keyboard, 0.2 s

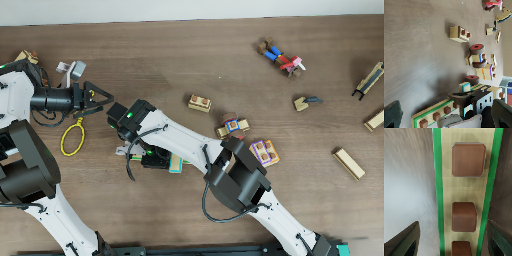R -72 863 237, 18 98 -5, 13 3 99, 54. L -231 761 355, 82 54 19, 56 -82 -10, 74. Camera 896, 0 94 35, 100 0 0

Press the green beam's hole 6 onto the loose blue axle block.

R> d1 f5 x1
